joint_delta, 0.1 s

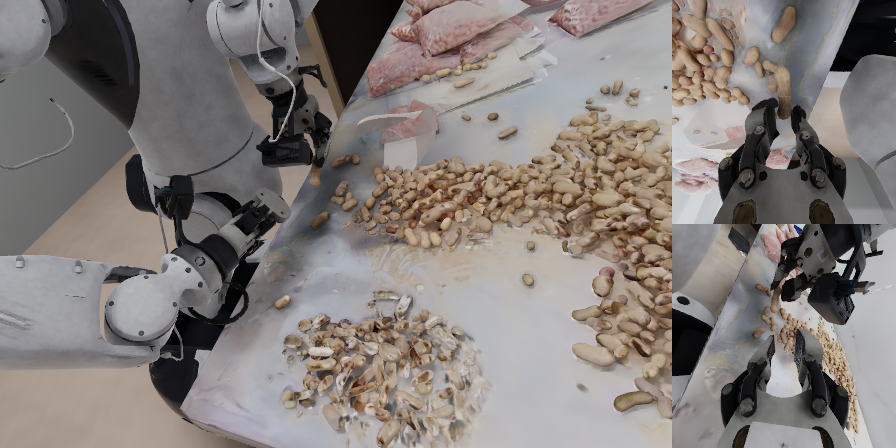R joints -73 -2 11 -115 -100 23 -41, 173 -162 111, 27 95 -18, 70 -7 71, 27. L joints 0 -85 19 -113 11 20 -77, 190 -13 89, 0 7 -100, -100 -1 0, 18. Camera 507 -574 476, -39 65 -65, 92 24 -31

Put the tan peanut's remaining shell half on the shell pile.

R494453492502470499543501 L486530520456503511564493
